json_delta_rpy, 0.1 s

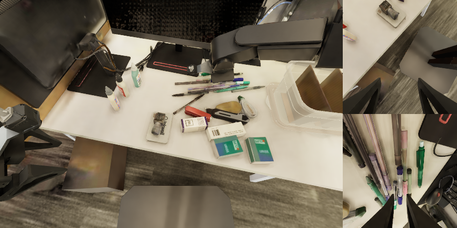R 620 -152 51, 37 -27 -89, 93 5 37, 18. L 292 243 171, 24 -43 -87, -87 -50 0, 56. Base. Camera 219 26 461, 50 0 -87, 0 -100 0

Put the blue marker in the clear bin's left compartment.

{"right": {"position": {"x": 2.7, "y": 0.0, "z": -0.3}, "rotation": {"roll": 0.0, "pitch": -0.3, "yaw": -0.1}, "grip": 0.19}, "left": {"grip": 0.57}}
